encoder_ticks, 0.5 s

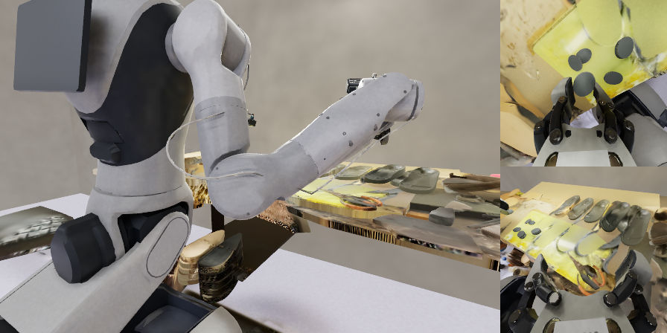R joints -106 -69 149 -117 -13 -47 76, 352 -444 193, 88 37 -30, 37 -93 -5, 126. L joints 7 -60 8 -97 1 26 -52, 474 39 106, 35 -25 -90, -63 -78 -3, 34. Camera -410 -588 235, 83 54 -17, 54 -84 -1
838,1266,3748,714,1897,1511,2909,126,2124,1364,2137,944,2062,2343,1457,34

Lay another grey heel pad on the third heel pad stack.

838,1266,3748,714,1897,1511,2909,126,2161,1385,2155,914,2078,2360,1491,21
